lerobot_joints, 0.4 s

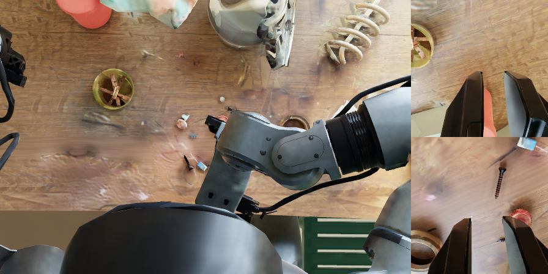R joints -88 -43 93 -42 -11 38 71, 152 -41 67, -6 1 -100, 38 92 -1, 19. L joints -124 78 -113 11 69 -83 1, 244 250 142, -1 0 -100, 31 95 0, 14. Camera 141 -4 705, 4 1 -100, 5 -100 -1
{"right_j1.pos": -87.9, "right_j2.pos": -42.9, "right_j3.pos": 92.7, "right_j4.pos": -41.5, "right_j5.pos": -11.4, "right_j6.pos": 37.7, "right_j7.pos": 71.4, "right_grip.pos": 23, "left_j1.pos": -124.0, "left_j2.pos": 78.4, "left_j3.pos": -113.2, "left_j4.pos": 11.2, "left_j5.pos": 68.9, "left_j6.pos": -82.7, "left_j7.pos": 0.7, "left_grip.pos": 17}

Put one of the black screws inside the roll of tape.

{"right_j1.pos": -88.4, "right_j2.pos": -39.2, "right_j3.pos": 95.6, "right_j4.pos": -41.1, "right_j5.pos": -12.2, "right_j6.pos": 42.8, "right_j7.pos": 69.2, "right_grip.pos": 22, "left_j1.pos": -124.0, "left_j2.pos": 78.4, "left_j3.pos": -113.2, "left_j4.pos": 11.2, "left_j5.pos": 68.9, "left_j6.pos": -82.7, "left_j7.pos": 0.7, "left_grip.pos": 17}
